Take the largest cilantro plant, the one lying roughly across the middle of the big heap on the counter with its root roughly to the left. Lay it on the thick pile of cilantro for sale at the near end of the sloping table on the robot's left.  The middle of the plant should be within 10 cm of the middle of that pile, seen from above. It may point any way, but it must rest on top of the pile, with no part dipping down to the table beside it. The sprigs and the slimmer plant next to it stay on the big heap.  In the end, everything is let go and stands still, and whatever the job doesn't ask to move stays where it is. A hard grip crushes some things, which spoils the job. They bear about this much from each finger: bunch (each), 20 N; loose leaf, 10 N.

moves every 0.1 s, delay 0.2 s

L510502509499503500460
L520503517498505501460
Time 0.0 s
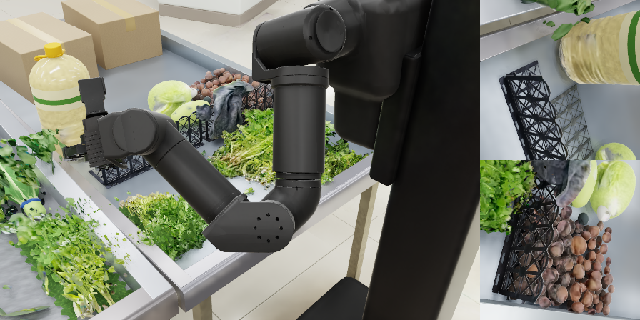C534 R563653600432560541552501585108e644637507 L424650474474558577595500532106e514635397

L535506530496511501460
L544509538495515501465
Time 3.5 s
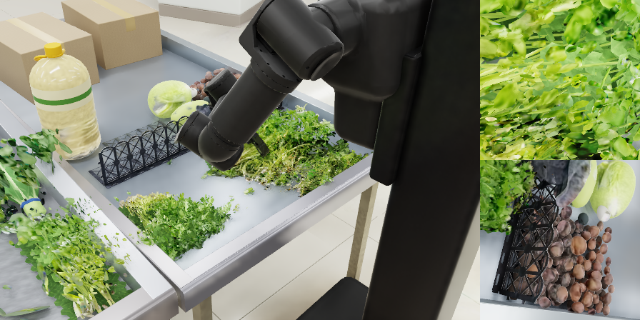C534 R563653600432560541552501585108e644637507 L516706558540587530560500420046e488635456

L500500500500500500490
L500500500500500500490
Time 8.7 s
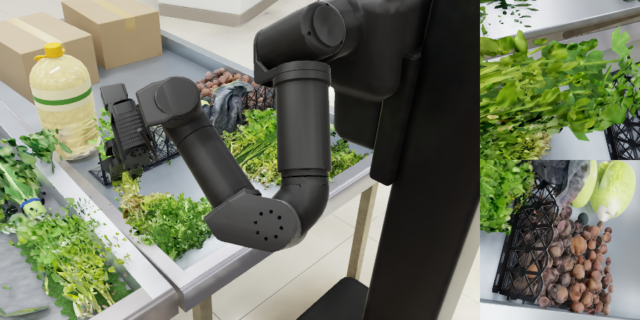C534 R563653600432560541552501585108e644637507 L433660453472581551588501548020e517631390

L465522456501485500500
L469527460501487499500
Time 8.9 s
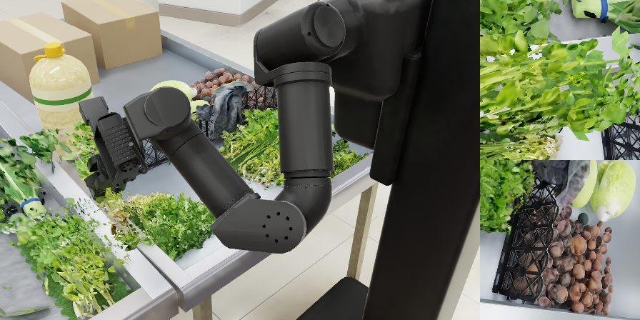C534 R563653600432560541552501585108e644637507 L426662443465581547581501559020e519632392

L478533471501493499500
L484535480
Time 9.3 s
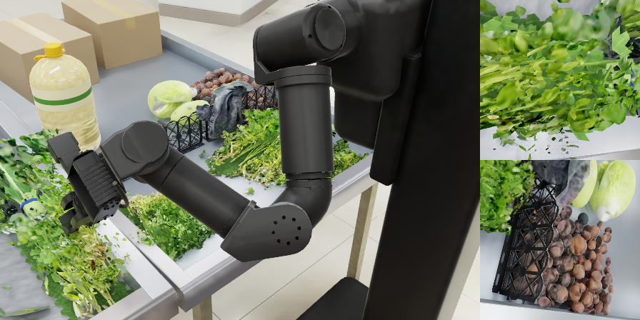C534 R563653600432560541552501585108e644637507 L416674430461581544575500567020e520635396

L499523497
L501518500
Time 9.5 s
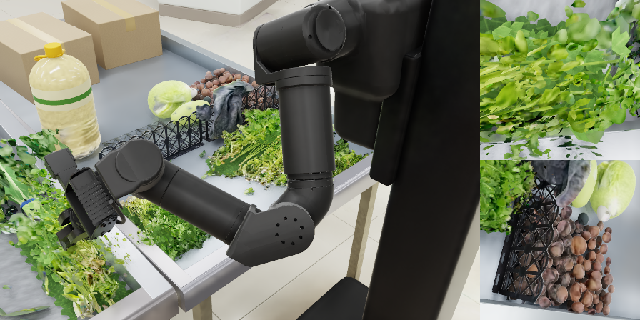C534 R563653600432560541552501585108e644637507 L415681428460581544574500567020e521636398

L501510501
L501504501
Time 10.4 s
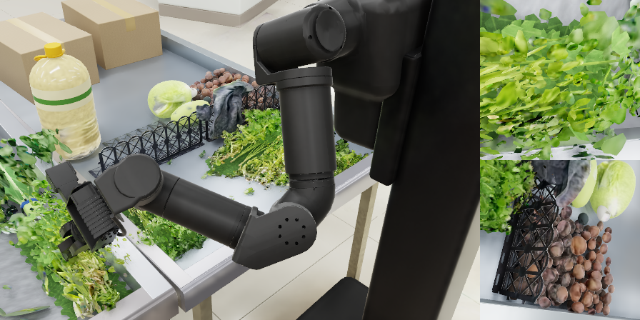C534 R563653600432560541552501585108e644637507 L415684428461581544574500567020e522637399

L500500500500500500521
L501500500500500500507
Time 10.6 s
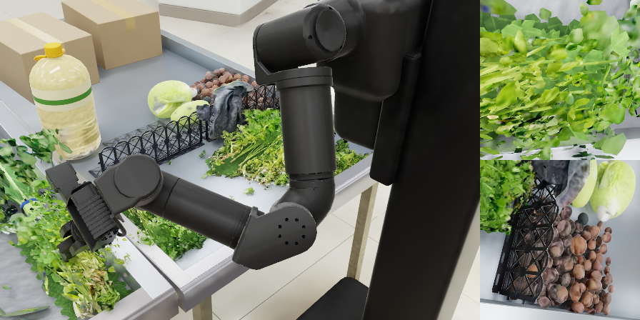C534 R563653600432560541552501585108e644637507 L415684428460581544574500567040e522637399

L502492498
L504484496e500492488
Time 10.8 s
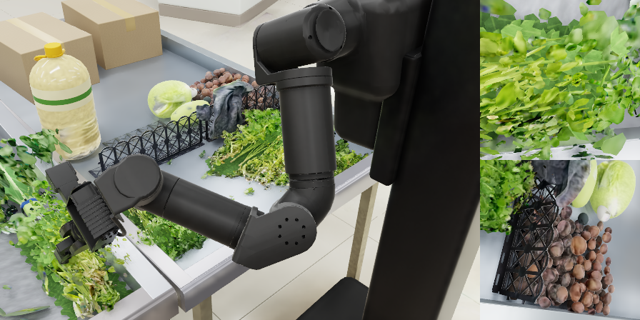C534 R563653600432560541552501585108e644637507 L415684428460581544574500567046e522637399

L506469490e500488481
L509458485
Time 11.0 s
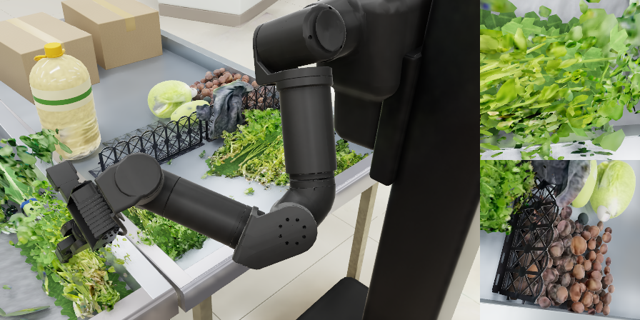C534 R563653600432560541552501585108e644637507 L416682429461580545574498567046e522636397

L509453484
L510454485
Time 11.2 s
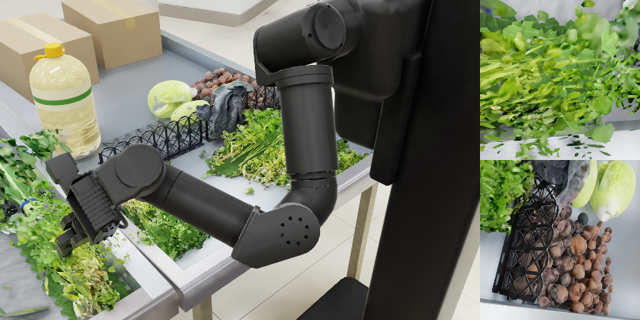C534 R563653600432560541552501585108e644637507 L418674426461581545574499567046e522633393

L508464487
L505473489
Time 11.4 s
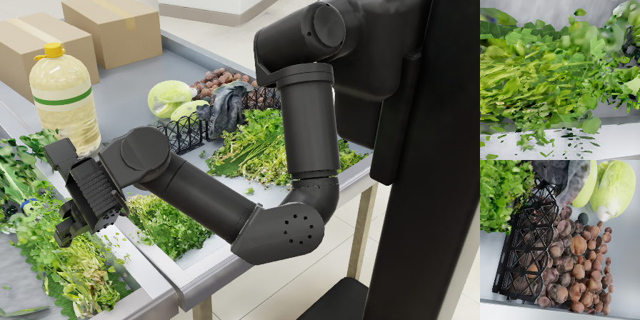C534 R563653600432560541552501585108e644637507 L421663423461581544574499567046e522630389

L503486494
L500494497
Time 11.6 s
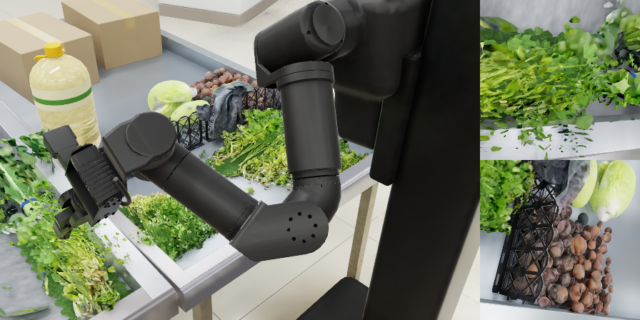C534 R563653600432560541552501585108e644637507 L422659422461581544574499567046e522629387

hold
hold
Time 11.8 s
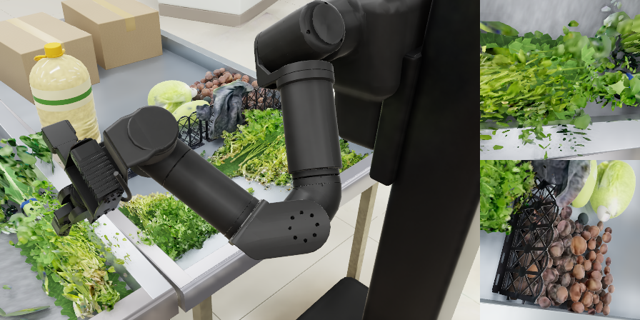C534 R563653600432560541552501585108e644637507 L422658421461581544574500567046e522628387

hold
hold
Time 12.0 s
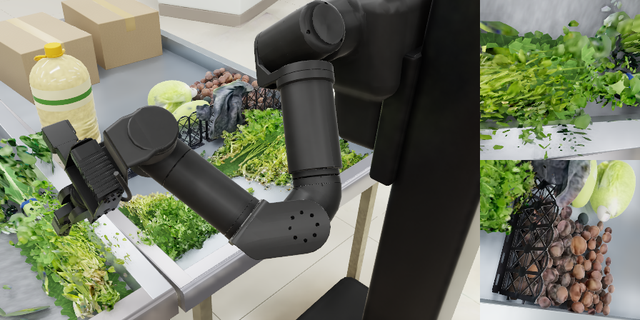C534 R563653600432560541552501585108e644637507 L422658421461581544574500567046e522628387

hold
hold
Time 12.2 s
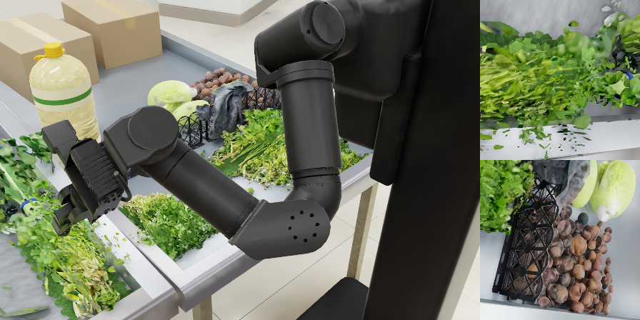C534 R563653600432560541552501585108e644637507 L422658421461581544574500567046e522628387

hold
hold
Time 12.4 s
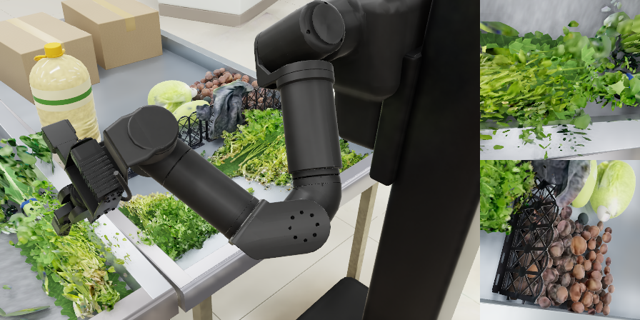C534 R563653600432560541552501585108e644637507 L422658421461581544574500567046e522628387

hold
hold
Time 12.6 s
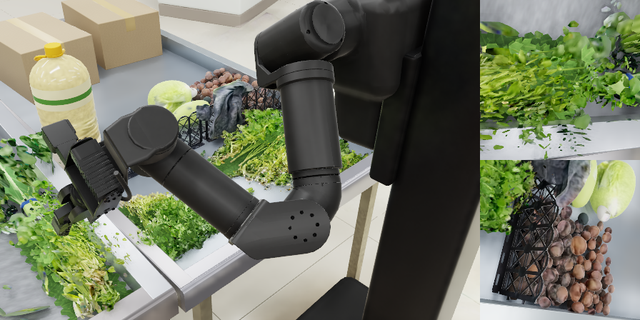C534 R563653600432560541552501585108e644637507 L422658421461581544574500567046e522628387

hold
hold
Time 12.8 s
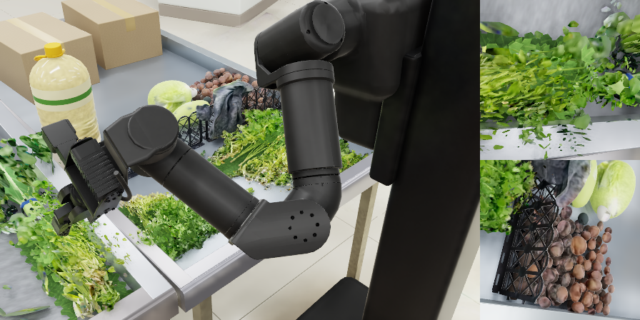C534 R563653600432560541552501585108e644637507 L422658421461581544574500567046e522628387

done
